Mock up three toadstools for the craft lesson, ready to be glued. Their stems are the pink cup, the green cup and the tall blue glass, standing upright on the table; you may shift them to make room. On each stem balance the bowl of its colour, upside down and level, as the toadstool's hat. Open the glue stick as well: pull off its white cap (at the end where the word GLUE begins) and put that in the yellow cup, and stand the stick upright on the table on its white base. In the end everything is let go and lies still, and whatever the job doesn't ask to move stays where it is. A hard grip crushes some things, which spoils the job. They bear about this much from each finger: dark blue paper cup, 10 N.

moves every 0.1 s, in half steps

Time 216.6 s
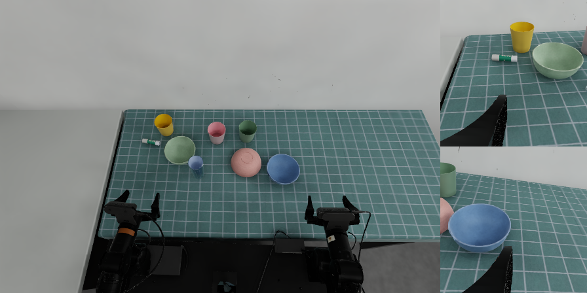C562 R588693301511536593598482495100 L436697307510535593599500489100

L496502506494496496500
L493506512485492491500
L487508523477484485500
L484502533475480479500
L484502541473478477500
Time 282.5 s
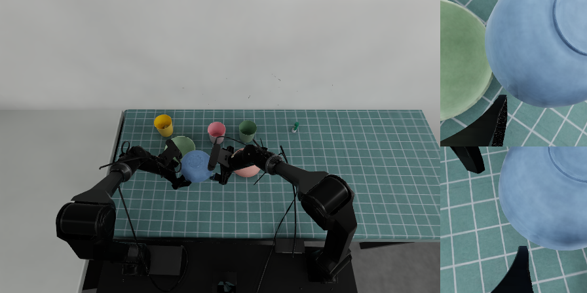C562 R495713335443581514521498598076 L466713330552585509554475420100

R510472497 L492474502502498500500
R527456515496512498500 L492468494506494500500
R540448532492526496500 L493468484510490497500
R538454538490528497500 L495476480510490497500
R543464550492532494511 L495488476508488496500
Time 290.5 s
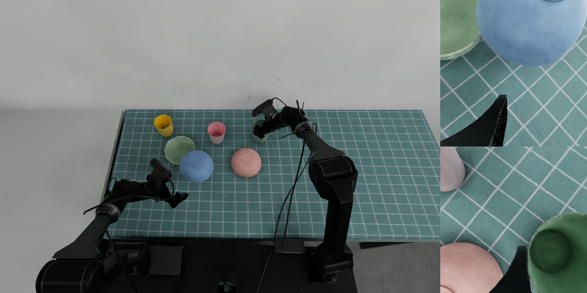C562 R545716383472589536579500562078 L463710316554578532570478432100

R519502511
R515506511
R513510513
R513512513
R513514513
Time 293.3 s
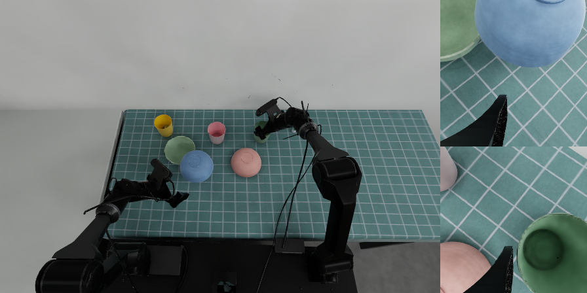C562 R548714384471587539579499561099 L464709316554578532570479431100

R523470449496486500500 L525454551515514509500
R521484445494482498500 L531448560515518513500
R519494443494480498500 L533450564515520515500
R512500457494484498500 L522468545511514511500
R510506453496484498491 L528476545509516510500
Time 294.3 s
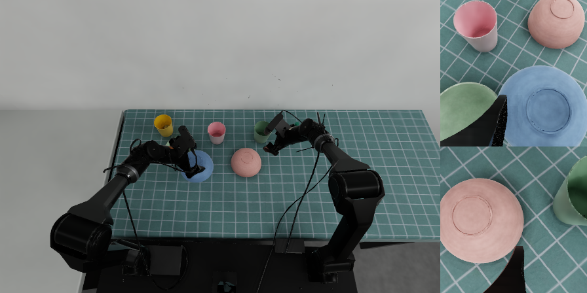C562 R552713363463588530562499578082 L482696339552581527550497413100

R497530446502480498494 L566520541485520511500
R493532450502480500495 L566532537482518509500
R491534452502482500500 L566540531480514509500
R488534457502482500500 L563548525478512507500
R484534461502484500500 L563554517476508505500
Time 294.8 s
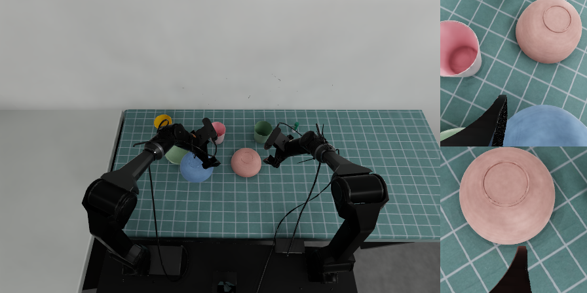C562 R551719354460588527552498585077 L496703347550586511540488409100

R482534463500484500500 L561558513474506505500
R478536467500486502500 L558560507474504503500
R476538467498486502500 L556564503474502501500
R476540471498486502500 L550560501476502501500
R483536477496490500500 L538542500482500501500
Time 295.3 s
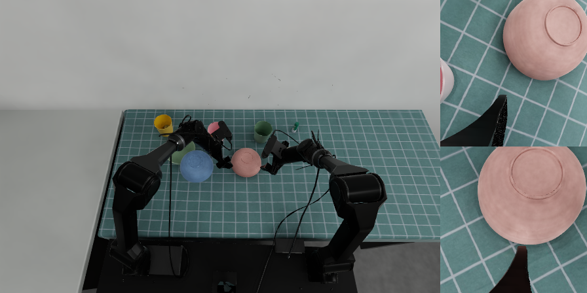C562 R547724349457587525546497589077 L507717348549587495539474412100

R485536479494490500500 L530534496484498499500
R485534481494492500500 L526528497486498497500
R485534481494492500500 L526528497488498497500
R487532481494494500500 L522526497488498497500
R489528483494494500500 L520520497490498499500
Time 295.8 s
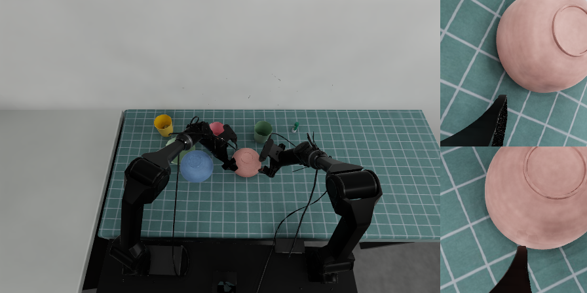C562 R545728348456587524543497590077 L512724348550586489540466415100

R491526482494494500500 L516516497492498498500
R491524482494494500500 L514512497494498498500
R491524482494494500500 L514512497494498498500
R491524482494496500500 L514510499494498498500
R491524482494496500500 L514510499494498498500
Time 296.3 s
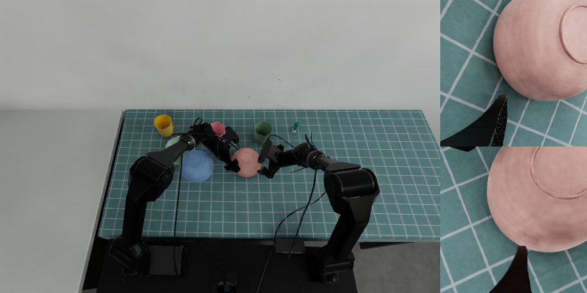C562 R544730348456587523542497591077 L514727348550585486541462417100

R493520484494496500500 L510506499
R495518484496496500500 L506502500
R495516486496496500500
R495516486494496500500 L502496500
R495514486494496500500 L502496498
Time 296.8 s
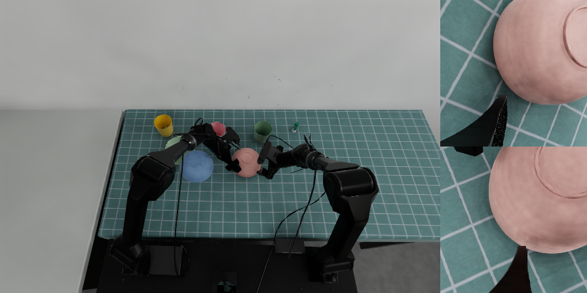C562 R544731347455587523541498591077 L515728348551585486541462417100

R497512488 L502496498
R497506490
R497504490
R498502492
R498500494
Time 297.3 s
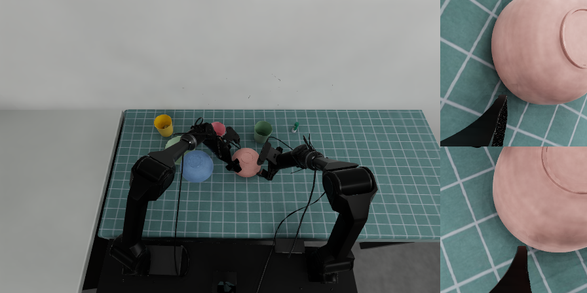C562 R544732346455587521541499591077 L515727347551585485541461418100

hold
hold
hold
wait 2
R498506500 L502506500
R496510502 L504510498
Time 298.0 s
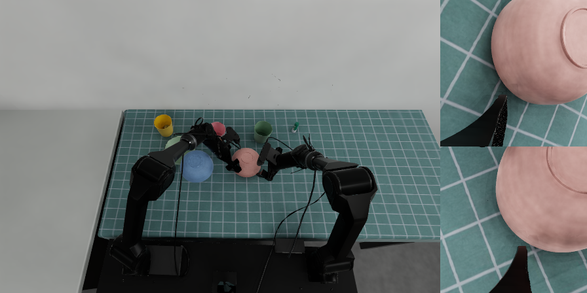C562 R544732346455587520539499592077 L515728347551585485541461418100

R492516502 L508518498
R492520504 L510522497
R490514509 L512518493500502498500
R491508513 L513512489
R495502512504504500500 L510506491
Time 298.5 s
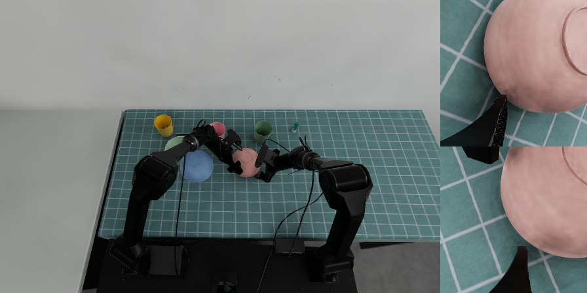C562 R542735345454587518538501592077 L517730346551584483541459419100

R491500513 L511506489502504498500
R487498513502502504500 L515506485500506498500
R485498511 L519504481500508496500
R481498511504498504500 L523504477498508496500
R479496511 L525506477500508496500
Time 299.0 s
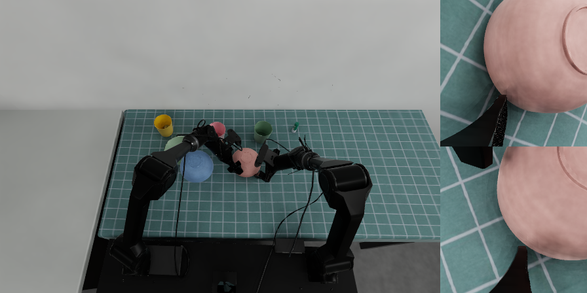C562 R542735346454587520540500592077 L517730346551584483541459419100

R481496511 L525504479500508496500
R480496507 L523504479500508496500
R480496507 L523504479500508496500
R480496505 L523506479500508496500
R480496505 L523506479500508496500
R480496505 L523504479500508496500
R480496505 L523506479500508498500
R480496505 L523506479500508496500
R480484505 L523494479500508496500
R480472507 L523484479500508496500
R480450507 L525462479502508496500
R480430507 L525442481502506496500
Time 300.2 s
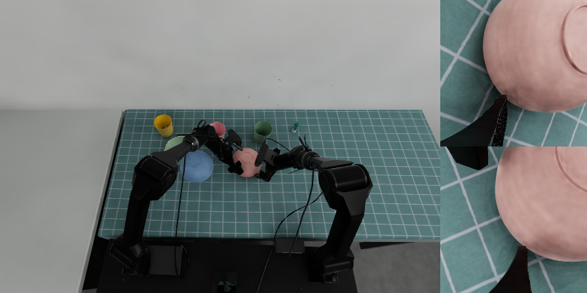C562 R542734346456588519540500592077 L518729346552584483541458419100

R479404511507490510500 L523416481504496494500
R477388517509480516500 L521398483506488492500
R471380522509470522500 L517390483507478490500
R465378522507462524500 L511390483509472489500
R450382533507462526500 L498400498509470489500
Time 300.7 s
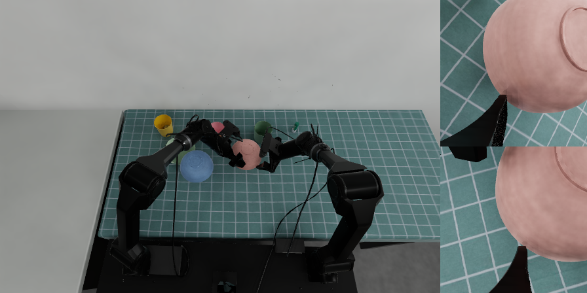C562 R540717350446583514526501597077 L516710346556583494553459425100

R436384543509462526500 L487408511511470489500
R423410550507472522500 L473432525510480491500
R417434551503480518500 L464454536508488492500
R420454542501488516500 L470472534508494494500
R418468542499492512500 L466482538508500494500
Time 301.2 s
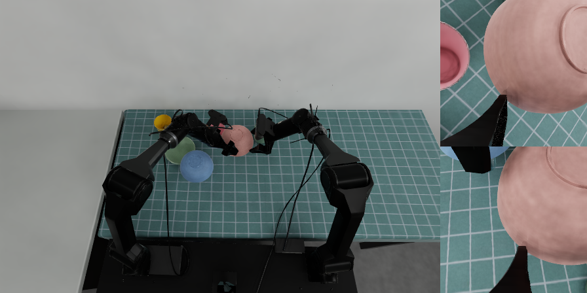C562 R530705361436577508511498599077 L507701353558581507563460433100

R416476547501496512500 L462484544508504494500
R422480542501498510500 L468486542508506494500
R420486544498500508500 L468494544506508494500
R424490542498502508500 L470500544506510494500
R426492540498504508500 L472504540506512494500
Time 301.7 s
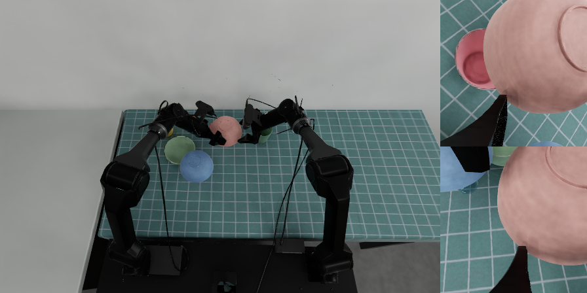C562 R519705372435575509511498599077 L496701364560580509562461432100

R441488525500502508500 L487500525504512494500
R449492517500504506500 L495504516504512494500
R455492514502504506500 L501506512504512494500
R455494514502506506500 L501508512506512494500
R455492514504504506500 L503506512506512494500
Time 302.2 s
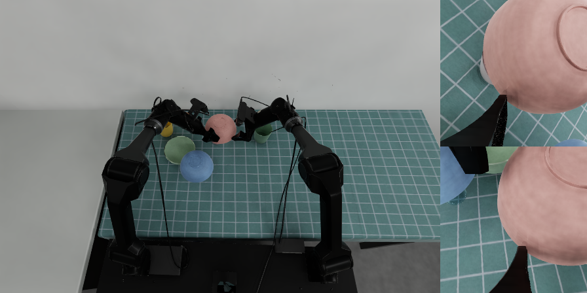C562 R515708376435575510515500599077 L491704369561579507559460430100

R457490512504504506500 L505502510506512494500
R459488512504504506500 L508500508506510494500
R460488510504504506500 L508498506506510494500
R460488510504504506500 L508498506506510496500
R461488512506504506500 L508498506506510496500
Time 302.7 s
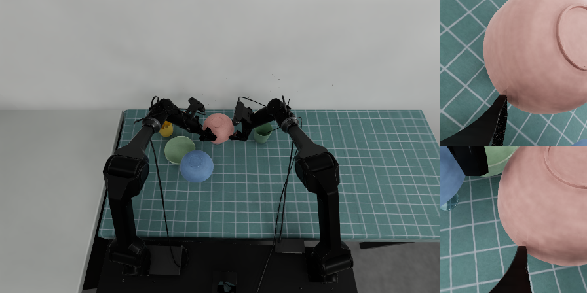C562 R512710378435576511518501598077 L489707371562578506557460428100

R464484508506502506500 L512494501504510496500
R466482506504500506500 L516492497504508496500
R470480504504500506500 L518490495504508496500
R470480502504500506500 L520488493504508496500
R472480501504500506500 L522488493504508496500
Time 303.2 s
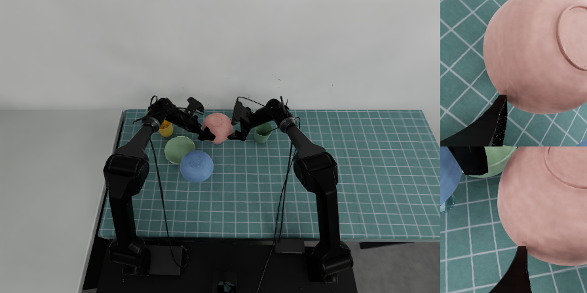C562 R511711379436576512519500598077 L488707372562578506556461427100

R472478501504500506500 L522488493504508496500
R474480499504500506500 L520490493502506496500
R476484497502498506500 L520492491502506496500
R476484497502498506500 L522492491502506496500
R476484497 L522492491500506496500
R476484497 L520494491500506496500
R476486497 L521494489500506496500
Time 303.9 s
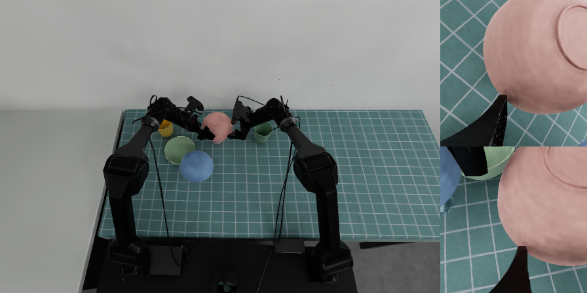C562 R511710379435575513519499598077 L488707373562578507556462426100

R476486495 L521494489500506496500
R476486495 L521494489500506496500
R476498495 L519506489500506496500
R474510495 L519518489500506496500
R474524497 L520532491500506496500
R474532497 L519540489
R474532495 L519538489
R474518495 L519524489
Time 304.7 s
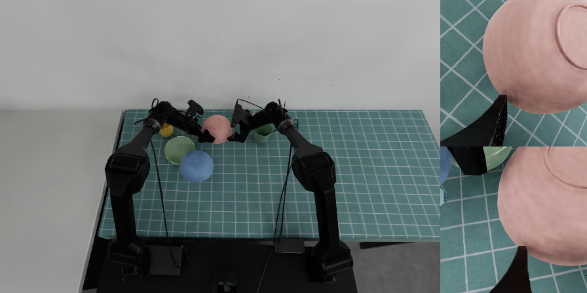C562 R511716379435575513519500598077 L488712373563578506555461426100

R474510495 L519518489
R474508495 L519516489
R474510493 L521518487
R474512493 L521520487
R474512493 L521520485
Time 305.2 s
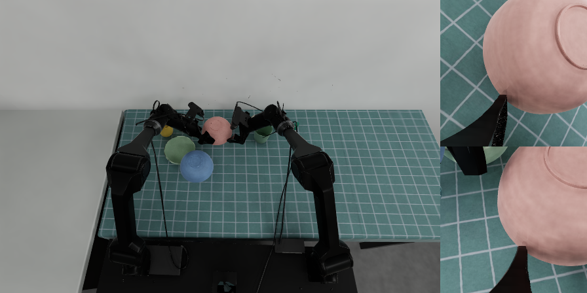C562 R511720380435575513519499598077 L487716373563578507555462426100

R474510493 L521520485
R474506493 L521514485498504496500
R474500491 L521508485498506498500
R474494491 L521502485498506498500
R476492493 L521500485498506498500
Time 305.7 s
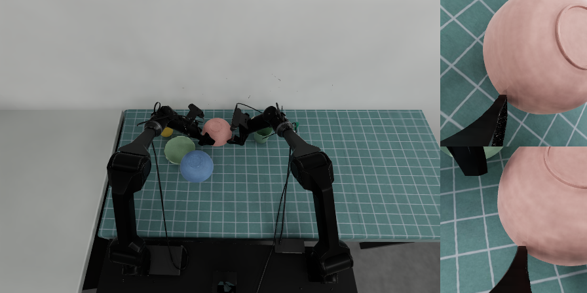C562 R511722380435575513519499598077 L487719373563577507556462426100

R476492493 L521500485498506498500
R476490493 L521500485498506496500
R476490493 L521500485498506496500
R476490493 L521500485498506498500
R476490493 L521500485498506498500
R476498493 L521506485498506498500
R476504495 L521512485498506498500
R482506495502498502500 L515512489
R488504497 L512508491498502498500
R494502498500500500500 L506504494
R500502500 L502502498500500500500
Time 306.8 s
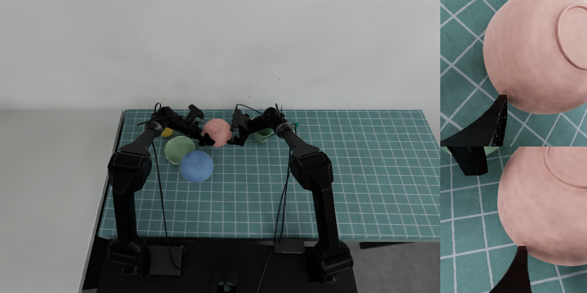C562 R511724380435575514520499598077 L487720374563577507555462426100

hold
R504500498 L496500498
R510498497 L492500500
R516498495 L486498501
R520494497 L480498501
R520492501 L480500501
R520492503 L480500503
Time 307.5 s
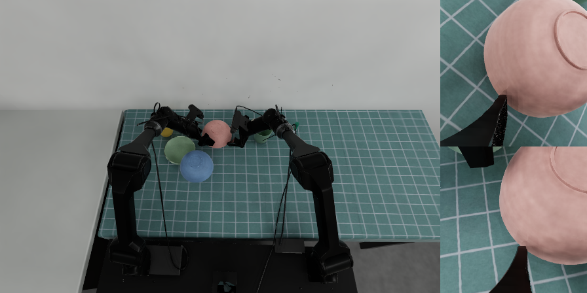C562 R511724378435575512518500598077 L487720373564577506554461425100

R518492505 L482502503
R516492505 L482502505
R516492505 L482502505
R516492505 L482502505
R516494507 L484502505
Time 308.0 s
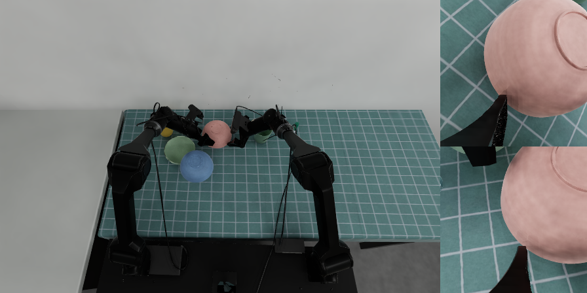C562 R511724378435575512518499598077 L487720373564577506554461425100

R514494507 L486502503
R512496505 L490500503
R506498502 L494500500
hold
hold
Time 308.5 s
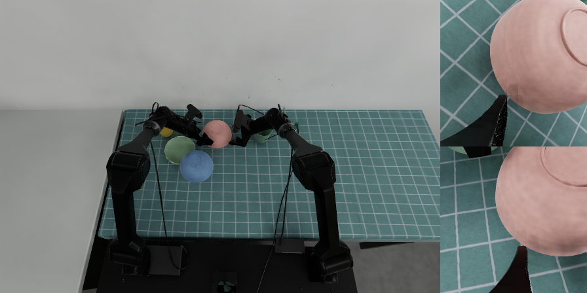C562 R513723379435575513519499598077 L486720374564577506554461426100

hold
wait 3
R502488500 L496488500
R506476498 L494476500498498498500
R510470497498504498500 L492466500490486493500
R514470499498508498500 L492462504483474489500
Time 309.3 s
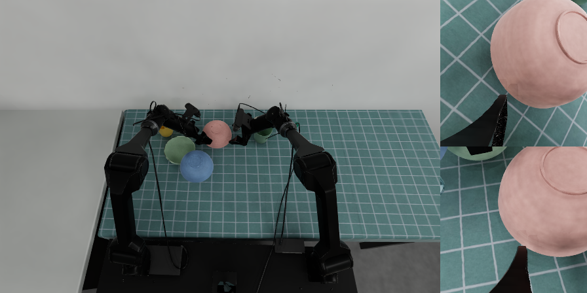C562 R513720378435574513519499598077 L484717373564577506557459429100

R516476497496510496500 L490462507477464485500
R518482497496512496500 L492464506473460481500
R518484497496512494500 L494468502471460480500
R518486499498512494500 L494474500471462480500
R518486501500512496500 L494476500469462480500
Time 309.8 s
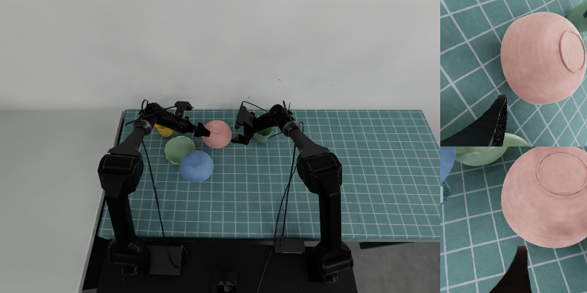C562 R516715376437576514524502597077 L482710375569572512568442454100

R518486503500512496500 L494478500469462478500
R518486505500512496500 L494480500469462478490
R520486507500512494500 L492482500469464478490
R520488505502512494500 L492484500469464480488
R520488505502512494500 L490484501469464480493
